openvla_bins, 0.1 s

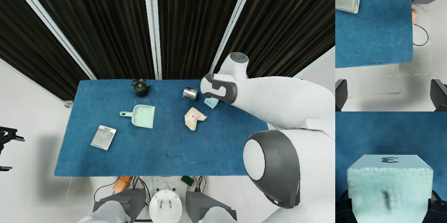R 267 -77 872, -1 40 92, 74 63 -26, 60. L -521 143 512, 0 40 92, -8 92 -39, 85. Camera 845, 1 -39 -92

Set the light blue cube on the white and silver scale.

128 128 128 128 128 128 59 128 128 128 128 128 128 255
